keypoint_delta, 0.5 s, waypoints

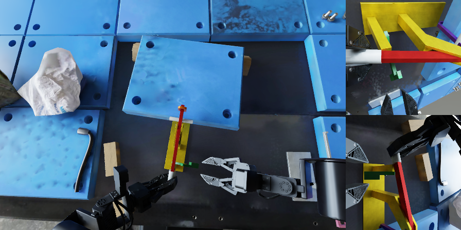R 92 638 -36, -72 68 13, 17 0 98, 36. L -28 688 -74, 76 55 35, 65 -69 -33, 24. Camera 764, -4 97 24, 100 4 0

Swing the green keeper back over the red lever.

R467532512498499495500499504 L498505502481521508512487492
